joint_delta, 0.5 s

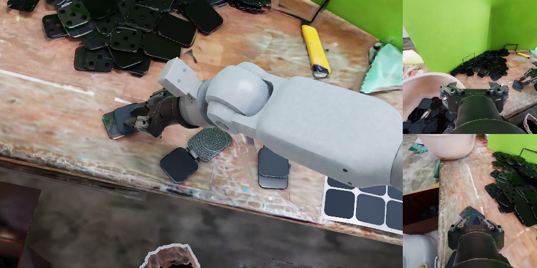R joints 33 69 -93 80 84 -18 -15, 545 90 22, 18 58 -79, 95 -31 -1, 24. L joints 103 -7 -76 -100 -70 35 22, 541 442 242, 75 -30 -59, -39 -92 -3, 101. Camera 160 4 855, 41 -6 -91, 12 -99 11

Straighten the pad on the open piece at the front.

R533499485481457523410537
